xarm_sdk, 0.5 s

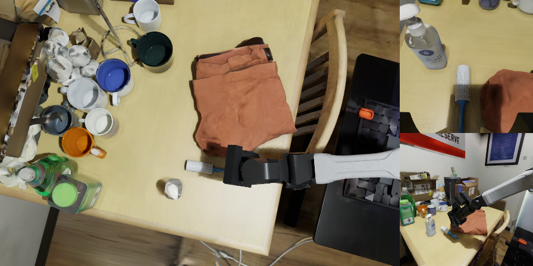R 493 141 91, 70 10 -71, 12 -99 -2, 42. Camera 577 186 1150, 3 -11 -99, -97 -25 0
arm.set_servo_cartesian([493.1, 141.5, 90.7, -178.4, -44.6, 5.8])
arm.set_gripper_position(483)

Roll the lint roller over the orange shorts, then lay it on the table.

arm.set_servo_cartesian([489.6, 144.1, 72.7, -178.9, -42.5, 5.6])
arm.set_gripper_position(477)
